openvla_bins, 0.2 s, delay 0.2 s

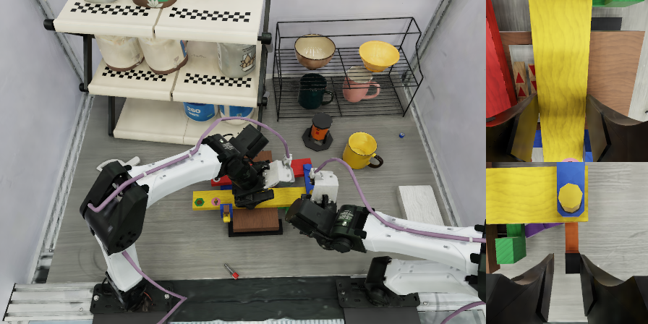R 181 148 933, 0 -22 98, 100 -1 0, 28. L 26 92 957, 48 45 75, 4 85 -53, 50. Camera 953, -1 -53 -85

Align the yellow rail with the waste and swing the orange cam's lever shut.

128 128 128 128 128 128 71 128 128 128 128 128 128 20
